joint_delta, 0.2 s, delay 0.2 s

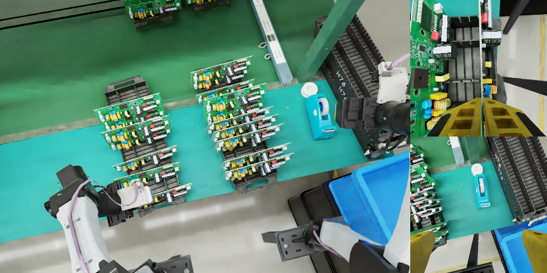R joints -26 76 98 -84 -6 -11, 252 -335 309, 46 -10 -88, -23 -97 0, 94. L joints 22 84 51 -66 29 110, 212 232 82, 5 -50 -87, -100 -8 -2, 2. Camera 80 71 939, 30 -7 -95, -23 -97 0

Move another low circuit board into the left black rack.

R500500500500500500501 L500500500500500500516
